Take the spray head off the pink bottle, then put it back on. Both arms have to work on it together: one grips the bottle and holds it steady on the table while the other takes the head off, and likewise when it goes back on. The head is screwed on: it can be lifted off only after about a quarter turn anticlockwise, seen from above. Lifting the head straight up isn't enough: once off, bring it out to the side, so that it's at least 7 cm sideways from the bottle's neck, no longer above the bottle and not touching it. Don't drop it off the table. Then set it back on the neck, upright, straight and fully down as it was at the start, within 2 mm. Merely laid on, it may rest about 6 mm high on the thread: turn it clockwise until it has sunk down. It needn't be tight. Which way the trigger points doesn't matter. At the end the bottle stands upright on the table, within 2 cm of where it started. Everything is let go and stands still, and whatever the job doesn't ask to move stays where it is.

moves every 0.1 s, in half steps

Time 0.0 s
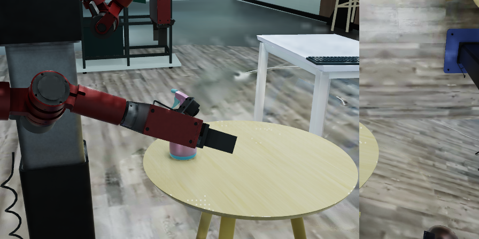C521 R513572415589539523535473410078e384537382 L479571631499600499523499403078e435548622

L506504492500504500500e500502496
L518518467502514496500e497510482
L530534430502526492500e492520464
L540544394501538490500e489526450
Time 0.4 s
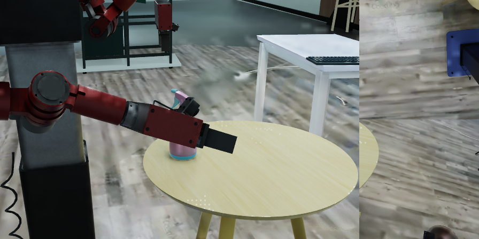C521 R513572415589539523535473410078e384537382 L485576620504600500509500400078e434551616

L545546359499546484500e487528439
L541540330495552478500e480528427
L534530306493556474500e478526419
L523512292489556473500e476522419
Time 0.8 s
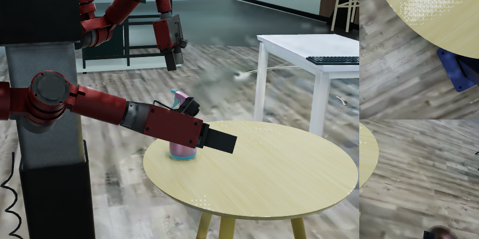C521 R513572415589539523535473410078e384537382 L494583582521597492469499405078e429556601

L509492291484552471500e476516421
L500474306484546469500e474510427
L491464332485538473500e477506437
L489462372487528479500e483502453
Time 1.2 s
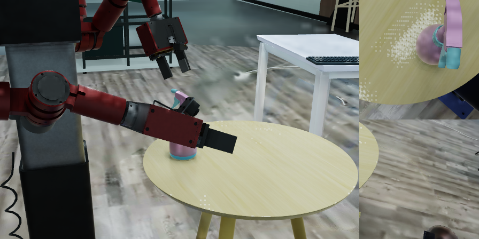C521 R513572415589539523535473410078e384537382 L495577544537589473440500420078e425559588

L492474426491516486500e491500472
L497490474496506496500e495500490
L498498494
hold
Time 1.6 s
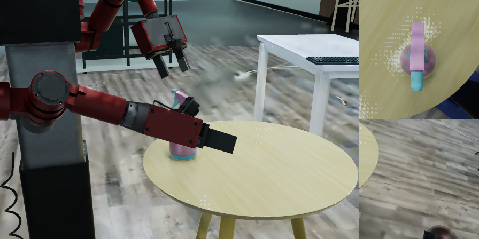C521 R513572415589539523535473410078e385538382 L494575537539587468437500423078e424559585

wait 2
R503504516504498500500e506506500
R507512564512488499500e520522503
R511520624524476501500e542542506
R509520676532466500500e565560509
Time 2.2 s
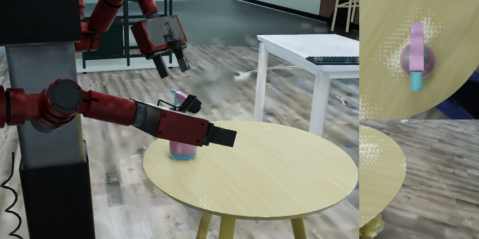C521 R514575435585535540547486413078e391544383 L494575537539587468437500423078e424559585

R500516716534458500500e587568511
R483514737534450500500e605570516
R463514740528444501500e621566522
R446522723520442501500e632556525
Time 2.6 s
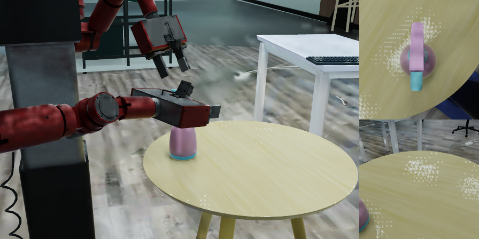C521 R507579486561523576577506437078e414557387 L494575537539587468437500423078e424559585

R438534696510442499500e638544529
R442552655500446500500e640528529
R456566615492454496500e632514529
R476576577486462495500e624500525
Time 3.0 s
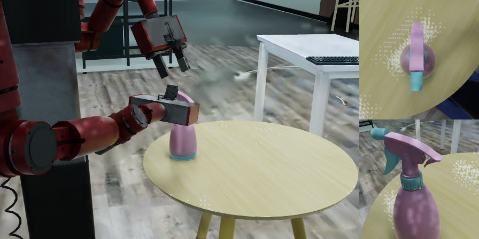C521 R495592518527524593595507470078e442563393 L494575537539587468437500423078e424559585

R494574544482470495500e611492520
R515566519482478493500e589486517
R522550507486486493500e563488515
R518528501492494494500e535492510
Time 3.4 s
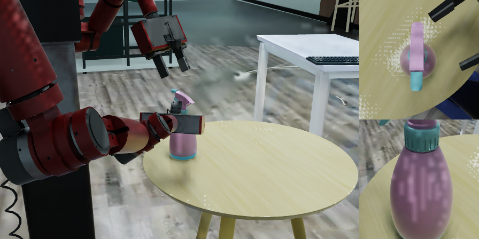C521 R496604522515534593599501484078e459561397 L494575537539587468437500423078e424559585

R508508500e510498503
hold
hold
hold
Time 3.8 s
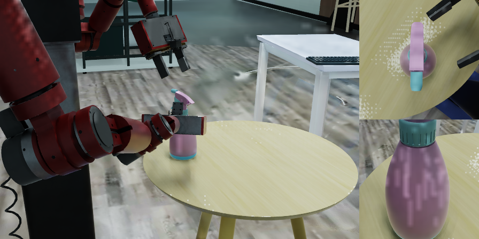C521 R497605522514534593599500485078e460561397 L494575537539587468437500423078e424559585

hold
R501506510 L504512498500500500460
R501512520 L508522496500500500460
R501512526 L506526498502500500475
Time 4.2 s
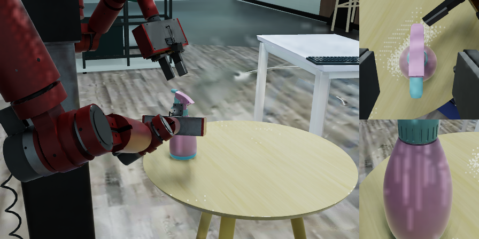C521 R497607524514535593599500485078e460561400 L495577536539586468437500423043e423559585

R501512526 L506526496502500500493e477504475
R501512524 L506526496e474504469
R501512522 L504524492
R501506516 L504516496
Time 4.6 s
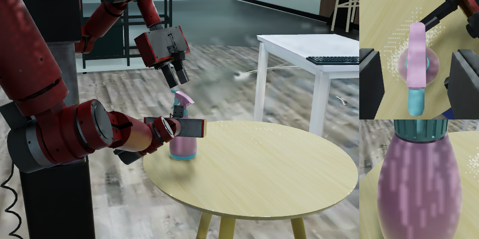C521 R498610529514534593599500485078e459561407 L496582535539587469437501423037e419560581

R501504514 L504516498
R503508512 L504518498
R503508512 L502518498e487500485
R503506512 L504516498e487500481
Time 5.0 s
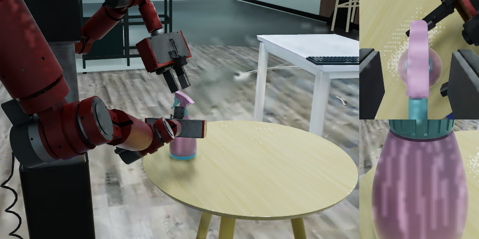C521 R498612532514534593599500485078e459561410 L497586535539587469436501423037e418560580

R501504512 L502514494
R501504510 L502512498
R500504508 L504512498
R500504508 L504512498
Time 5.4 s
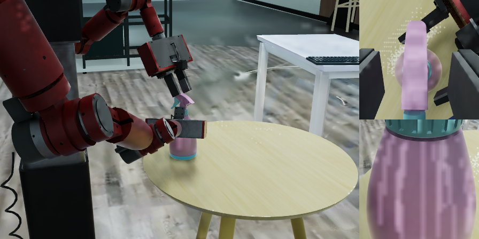C521 R498613534514534593599500485078e458561413 L498588534539587469437501423037e417560580

R502504508 L502510500
R502504506 L502508500
R500502506e489500515 L502508498
R500502506e489500515 L502508498e493500490
